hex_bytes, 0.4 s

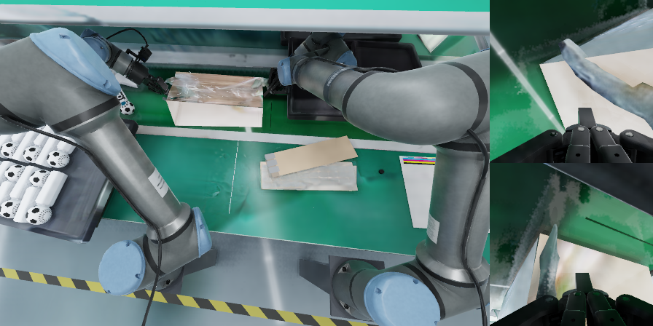R 45 701 569, -66 71 -23, 39 7 -92, 0. L -342 703 586, 68 71 -18, 64 -69 -33, 0. Camera 758, -6 93 37, 100 6 0

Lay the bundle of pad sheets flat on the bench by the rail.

7EB7F2812800800800FFF80B813812800800800FFF
